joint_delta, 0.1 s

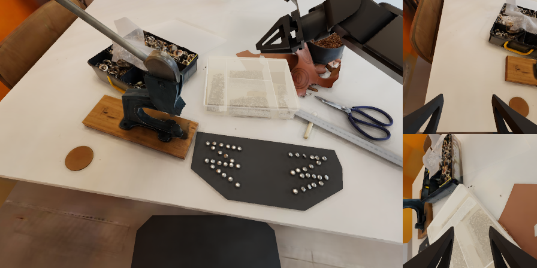R joints -61 40 63 -73 -108 17 60, 648 -139 91, 12 82 -56, 59 -51 -62, 46. L joints -31 -57 54 123 77 -3 -72, 410 450 179, 73 -13 -67, -17 -99 1, 64. Torso joints 140. Base. Camera 218 23 383, 50 0 -87, 0 -100 0

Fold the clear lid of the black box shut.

R496478495512471422518502 B500500500
